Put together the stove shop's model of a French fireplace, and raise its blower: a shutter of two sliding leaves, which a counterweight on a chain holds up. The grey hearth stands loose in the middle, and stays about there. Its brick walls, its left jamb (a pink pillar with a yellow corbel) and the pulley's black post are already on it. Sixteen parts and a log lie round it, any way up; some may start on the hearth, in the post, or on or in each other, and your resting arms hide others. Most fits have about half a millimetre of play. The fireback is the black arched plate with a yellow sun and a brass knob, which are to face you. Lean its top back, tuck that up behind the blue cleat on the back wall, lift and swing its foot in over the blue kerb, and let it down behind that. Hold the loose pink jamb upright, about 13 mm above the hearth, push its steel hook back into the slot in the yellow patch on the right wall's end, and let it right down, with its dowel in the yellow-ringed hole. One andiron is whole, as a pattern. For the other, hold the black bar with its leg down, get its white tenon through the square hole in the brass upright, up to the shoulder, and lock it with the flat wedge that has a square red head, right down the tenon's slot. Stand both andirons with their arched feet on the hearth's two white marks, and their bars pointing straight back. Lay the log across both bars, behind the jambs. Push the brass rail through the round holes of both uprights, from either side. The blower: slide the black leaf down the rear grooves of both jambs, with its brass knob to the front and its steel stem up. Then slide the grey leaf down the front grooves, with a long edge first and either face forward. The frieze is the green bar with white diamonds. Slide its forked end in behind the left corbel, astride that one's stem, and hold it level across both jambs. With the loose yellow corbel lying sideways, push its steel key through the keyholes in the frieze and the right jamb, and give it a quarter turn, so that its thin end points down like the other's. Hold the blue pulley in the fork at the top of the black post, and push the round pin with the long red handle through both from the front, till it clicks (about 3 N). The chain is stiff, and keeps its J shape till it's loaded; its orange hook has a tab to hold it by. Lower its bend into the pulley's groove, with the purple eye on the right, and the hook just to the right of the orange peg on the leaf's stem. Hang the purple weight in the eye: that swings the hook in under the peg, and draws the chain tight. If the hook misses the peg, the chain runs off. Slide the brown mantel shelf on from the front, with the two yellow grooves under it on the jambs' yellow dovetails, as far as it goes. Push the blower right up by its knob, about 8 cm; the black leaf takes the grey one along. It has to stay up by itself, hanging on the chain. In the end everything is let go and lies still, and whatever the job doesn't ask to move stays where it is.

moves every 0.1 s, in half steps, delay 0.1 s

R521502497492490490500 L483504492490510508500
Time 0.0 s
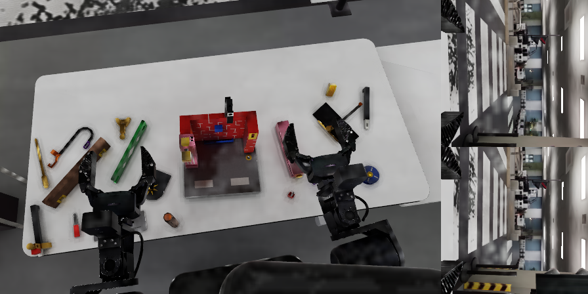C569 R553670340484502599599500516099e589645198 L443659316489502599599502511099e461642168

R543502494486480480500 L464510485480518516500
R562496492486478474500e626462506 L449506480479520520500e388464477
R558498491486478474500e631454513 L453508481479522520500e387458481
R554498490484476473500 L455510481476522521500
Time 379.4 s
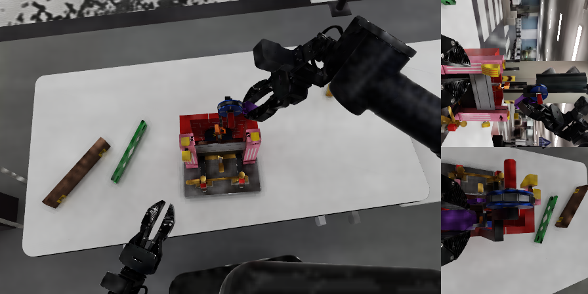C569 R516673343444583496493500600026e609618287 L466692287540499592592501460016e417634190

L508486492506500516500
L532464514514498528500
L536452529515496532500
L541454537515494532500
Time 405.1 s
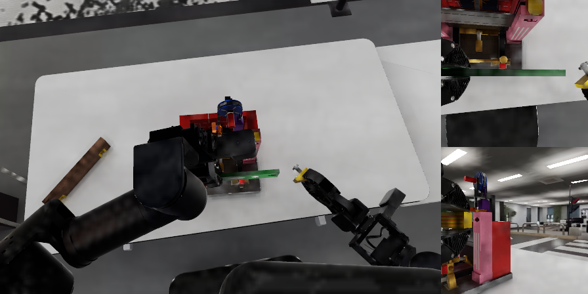C569 R552688307430501572500600499022e609637196 L498687304526596501508499400010e427632248

L496498540
L498498534
L499498537
L496496542
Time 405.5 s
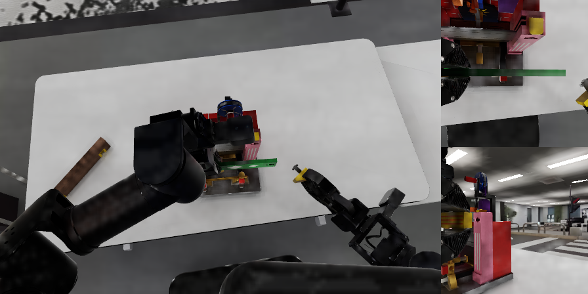C569 R551688307430500571500600499022e611636197 L497687312526597501508499400010e429630252

Re515494506 L496498526
Re517494506 L499498520e498484516
R499500496 L501498521e500484518
L496496524
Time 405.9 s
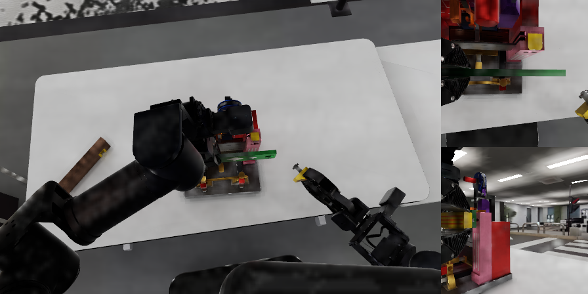C569 R552688307430500571500600499022e612636198 L497687317526596501508499400010e430629254

L498498518
L500498516
L500498518
L502498519
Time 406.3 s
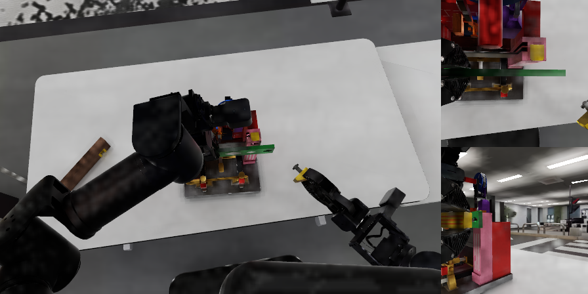C569 R552687307430500571500600499022e612636198 L496687320526597501508499400010e430627256

L501496515
L501496506
hold
hold
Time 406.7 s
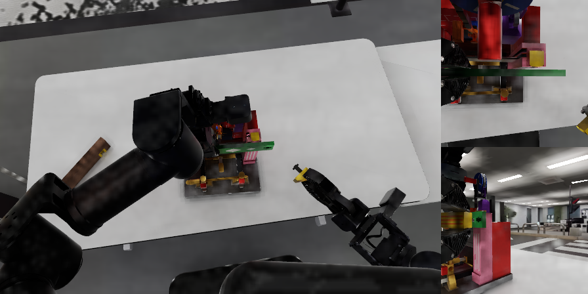C569 R552687307430500571500600499022e613636198 L496687322526597502508500400010e431627257

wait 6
L497500503499500504490
L495500505499500506490
L495500503
hold
hold
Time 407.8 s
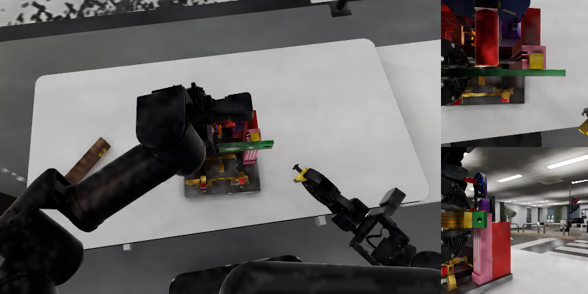C569 R552687307430500571500600499022e613636198 L495686323524597501508499400010e431626258

hold
L492502500
L486502499
L484500498
L486500499
L484502498
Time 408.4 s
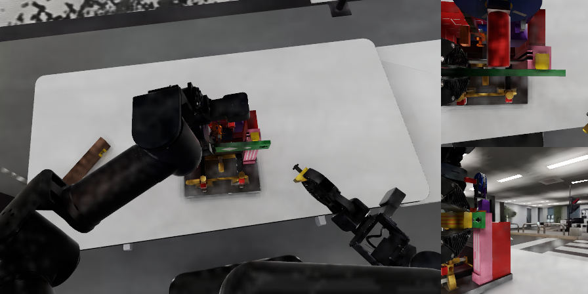C569 R552687307430500571500600499022e613636198 L493686323523597501508499400010e430626258

L482502498e484490498
L500500500500500500490
L500500500
hold
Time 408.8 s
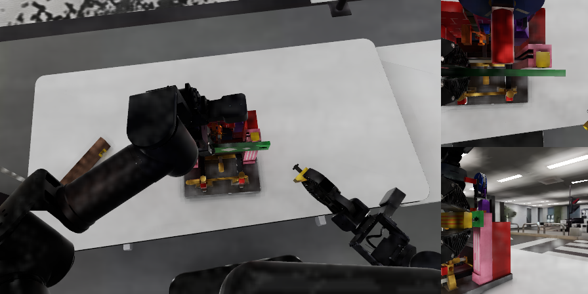C569 R552687307430500571500600499022e613636198 L493686322524597501507500400010e429625258

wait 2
L492500500
L488502499
L484502498
L500500500500500500490
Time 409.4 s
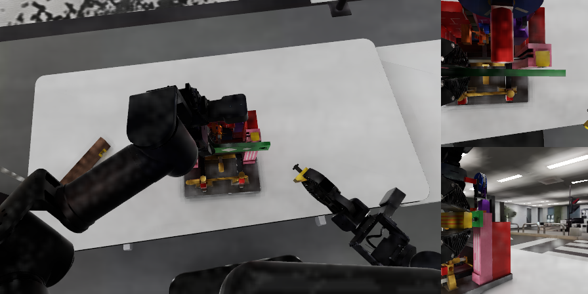C569 R552687307430500571500600499022e613636198 L493686322524597501506500400010e428625258

L500500500
hold
hold
hold
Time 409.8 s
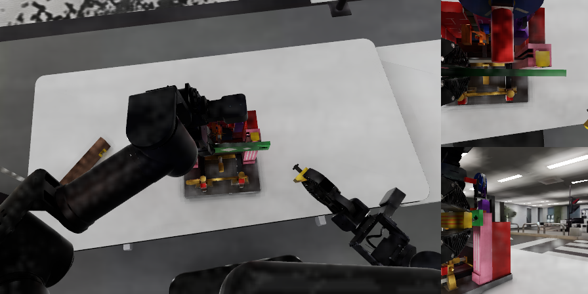C569 R552687307430500571500600499022e613636198 L493686322524597501506500400010e428624258

L494502499
L488502499
L484502498
L480502499
L500500500500500500490
L500500500
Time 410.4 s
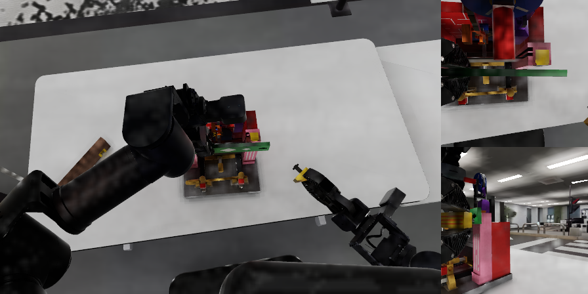C569 R552687307430500571500600499022e613636198 L493685322525597501505500400010e427624257

hold
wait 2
L504502501
L510504502500498502490
L510504502
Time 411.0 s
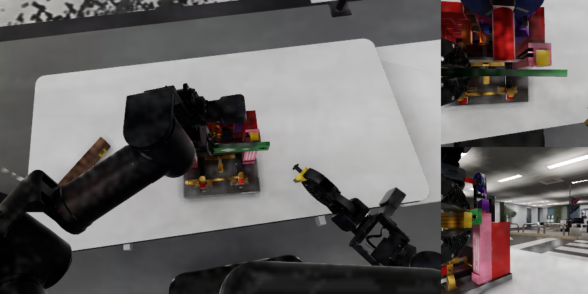C569 R552687307430500571500600499022e613636198 L493686322524597501506500400010e428624257

L514502501500498500490
L514504503
L514502501500498500490
L506502501
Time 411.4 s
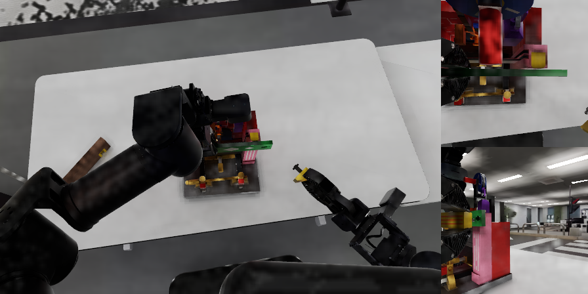C569 R552687307430500571500600499022e613636198 L495686322524597501508500400010e430625259

hold
hold
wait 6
L498498500499500504490
L494498499499500506490
